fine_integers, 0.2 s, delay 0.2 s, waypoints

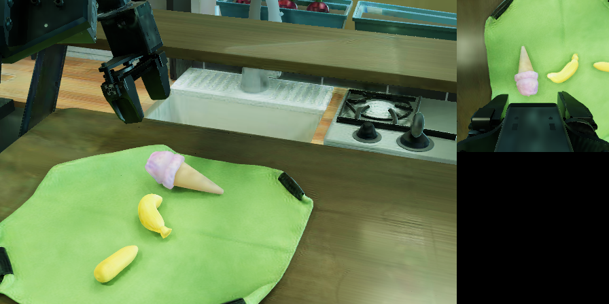R 415 94 107, -4 -32 -95, -100 6 2, 55. Camera -151 -199 404, 82 29 -49, 34 -94 0
41548,9367,10716,19704,-20886,3107,5490

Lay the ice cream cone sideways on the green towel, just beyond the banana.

done
